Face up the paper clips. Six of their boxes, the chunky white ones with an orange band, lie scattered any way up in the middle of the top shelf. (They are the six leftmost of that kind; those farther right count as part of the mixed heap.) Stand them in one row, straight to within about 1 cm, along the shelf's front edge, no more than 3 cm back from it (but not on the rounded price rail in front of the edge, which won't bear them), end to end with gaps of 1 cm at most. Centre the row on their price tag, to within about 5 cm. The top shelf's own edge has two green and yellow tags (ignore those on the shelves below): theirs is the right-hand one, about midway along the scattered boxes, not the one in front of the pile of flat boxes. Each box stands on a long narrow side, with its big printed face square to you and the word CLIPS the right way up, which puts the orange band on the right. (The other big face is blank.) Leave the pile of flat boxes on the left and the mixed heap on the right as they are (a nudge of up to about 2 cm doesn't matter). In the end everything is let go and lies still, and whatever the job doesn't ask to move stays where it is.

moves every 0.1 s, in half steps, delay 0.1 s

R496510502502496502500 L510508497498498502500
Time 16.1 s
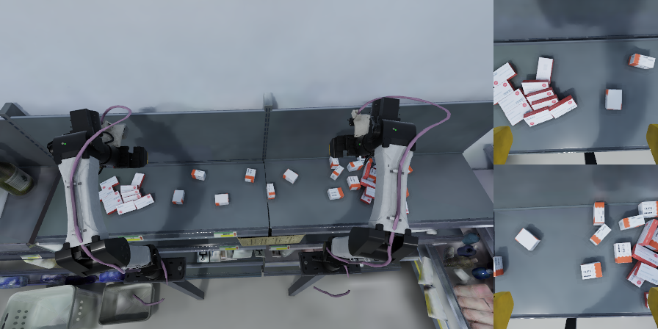C558 R579671368496588548600502504095 L403671358501589545600497504095

R492518501504492502500 L520516493
R478544504508478507500 L549540485494494506500
R463558508515466511500 L568554477493490508500
R449578513525452516489 L584562472497484512495
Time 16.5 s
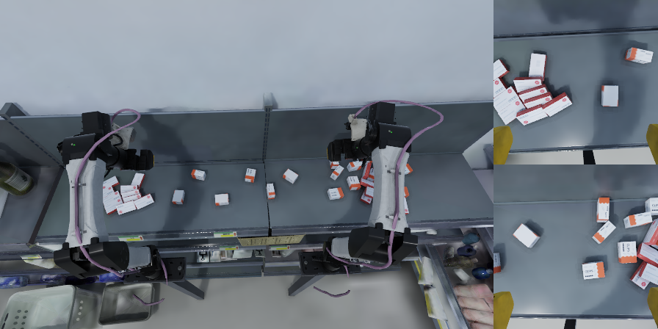C558 R577680368491589545599504511095 L411678357502592540600498500095

R440588522535442518489 L582566471501478516495
R434596532543434521483 L578566477509472519492
R429594541551430521489 L573566481515470519495
R427594545559428522491 L571564485523468518500
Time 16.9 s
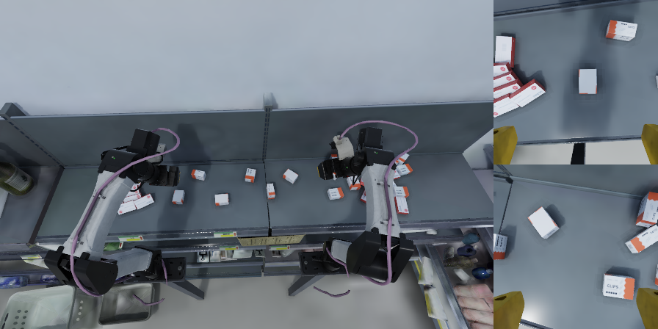C558 R569702367470583546592513537073 L429691350494593537600507499086

R427590547565426520500 L571562487529468514500
R431578547567430521500 L575564487539468511500
R437568548565436518500 L581566489546470507500
R445548548559448516500 L589572490552472502500
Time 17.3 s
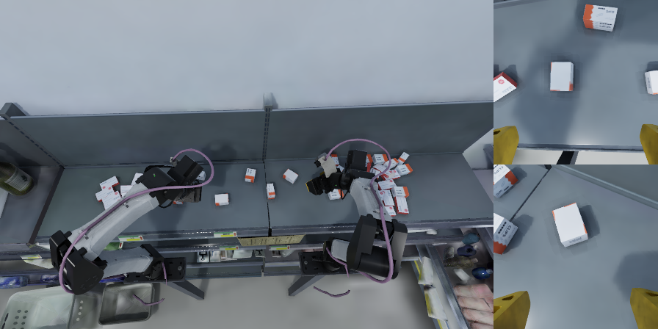C558 R558725369444568547573512568070 L448706344485586549599516503086

R449530545551460513500 L597574493558476496500
R459506543541472509500 L603572495567480485500
R462496535532480508500 L607570495572486475500
R470490526522488505500 L590556506564488470500
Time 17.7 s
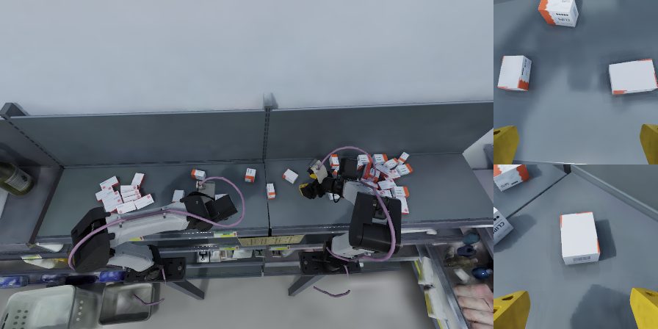C558 R554730374437559551564502577070 L465723338487572568599513506086

R475494516514492507500 L575542517556490468500
R482494507508494507500 L546520533542490471500
R486496501501494508500 L522512538531492480500
R486496497499494508500 L506502532521494489500
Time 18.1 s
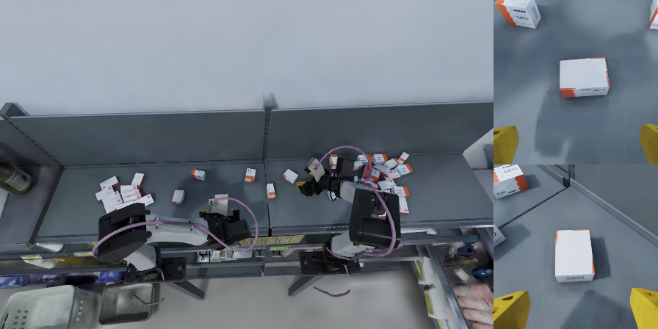C558 R553730376437557553563498578070 L473729339494562578600499509086

R486496495499494508500 L498500528514494497500
R486494495499494508500 L493498520510496503500
R486494495499494508500 L487498513508498507500
R486496493499494508500 L483498509507498511500
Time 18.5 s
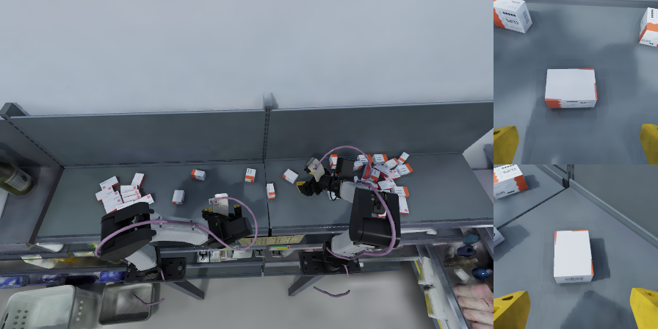C558 R553730376437557553563498578070 L475730342496560580599493510086

R486496495498496506500 L482498507507498511500
R486496493498496506500 L482498507507496511500
R486496493497496508500 L480498507505496510500
R488496493498496506500 L480498505505496512500
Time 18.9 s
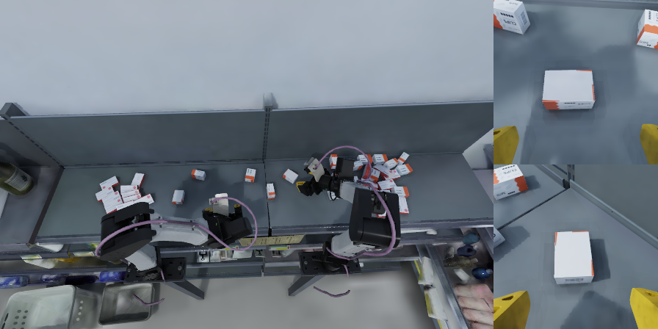C558 R553730376437557553563498578070 L475730342496559581599493510086

R488496493498496506500 L480498505505496512500
R488496493498496506500 L480498505505496510500
R488496493498496506500 L482498505505496510500
R488496493498496506500 L482498505505498510500
R488496493498496506500 L480498505505498512500
R490498495498496506500 L480498505505496512500
R494498496 L480498505505496510500
R496500498 L480498505505496510500
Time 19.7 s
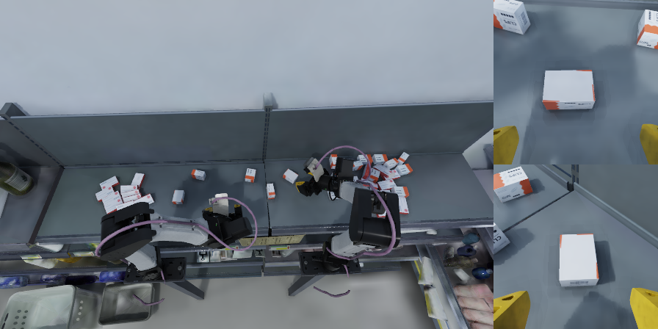C558 R551729376435555552562500579070 L475730342496559581599493510086

L482498505505496510500
L480498505505496512500
L480498505505498512500
L482498505505498510500
L482498505505496510500
L480498505505496510500
L480498505505496510500
L480498505505496512500
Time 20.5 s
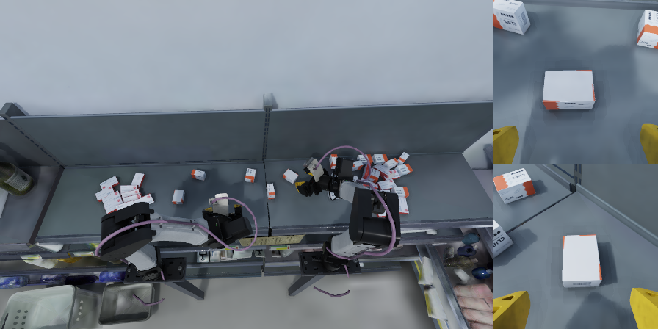C558 R551730376434555551561501579070 L475730342496559581599493510086

L480498505505496512500
L480498505505498512500
L476512526507496513500
L473526546509494513500
L472540556507496513500
L482544555505500510500
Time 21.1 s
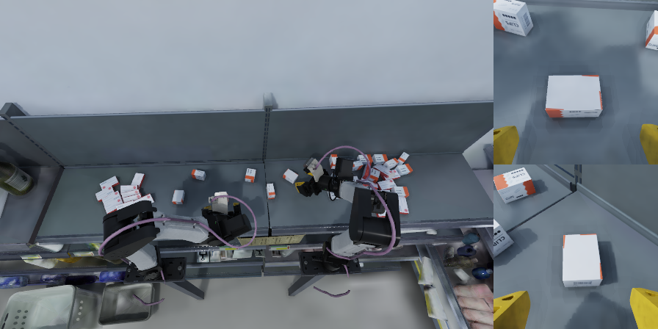C558 R551730376434555551561501579070 L472734347492558581599496512086

L495534548504502506500
L501528540
L502520528502504502489
L499516518500504502489
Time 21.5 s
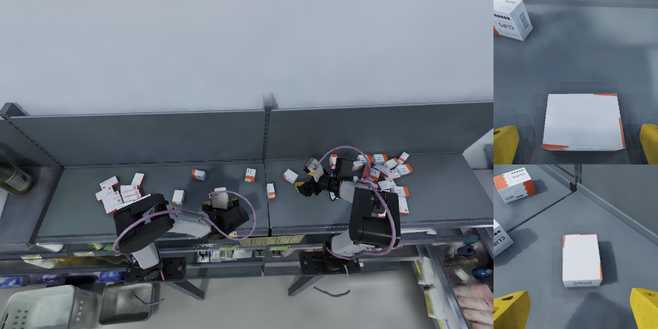C558 R551730376434555551561501579070 L472738354492557582599496512081

L497512510500502504460
L496510506500502504460
L492510501500500506460
L490508499498500506460
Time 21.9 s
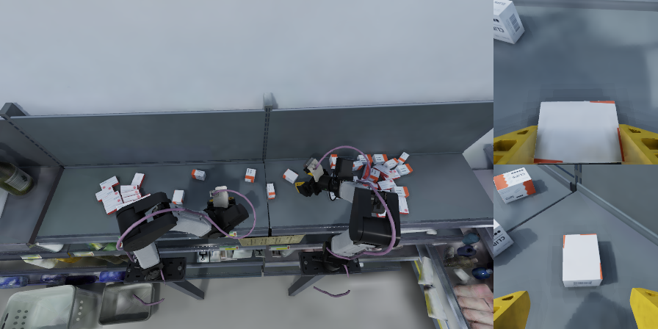C558 R551730376434555551561501579070 L472739355494556583599495511052

L488508499498500506460
L488506497497500508460
L488490497497500508490
L488472497497500508490
L490446495495500508490
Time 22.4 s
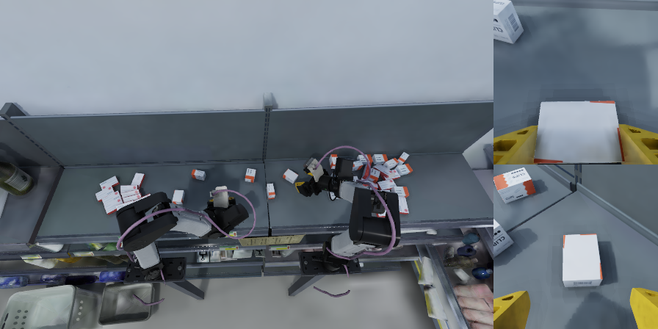C558 R551730376434555551561501579070 L472738354493557582599496511052

L496424496494502506490
L509432493481506509490
L511454485467508514490
L516484471443514520490
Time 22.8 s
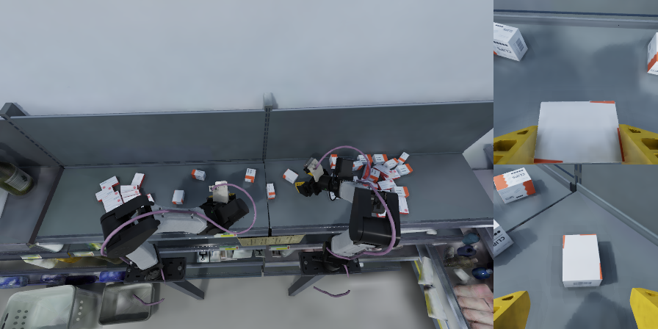C558 R551730376434555551561501579070 L475727354496561579600495508052

L515502459426516525490
L517512451412516524490
L514522441404518526490
L509526430398514523490
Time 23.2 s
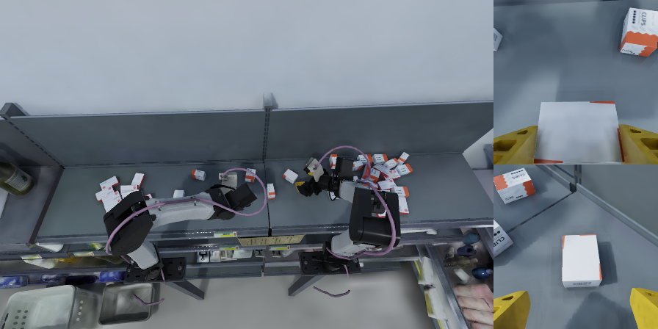C558 R551729376434555551561501579070 L484725352498587550600502501052

L507520424396512519490
L509514420397508513490
L510508416397504509490
L510502414395498507490
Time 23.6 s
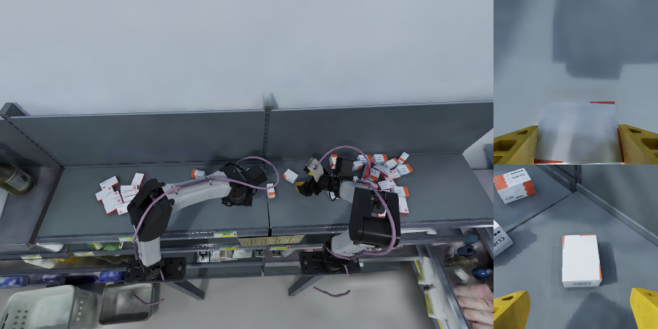C558 R551729376434555551561501579070 L490726348498599513600503496052

L512496415396494503490
L512490415398488501490
L510486414402484499490
L503490422416484500490
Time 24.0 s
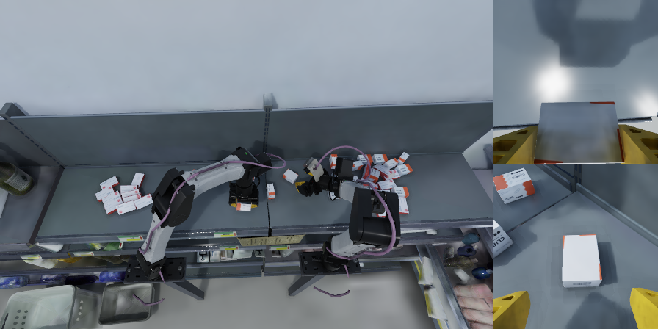C558 R551729376434555551561501579070 L496728342501596471600499500052

L501496432430486499490
L494504447452490503490
L493508461468494504490
L492506473478496504490
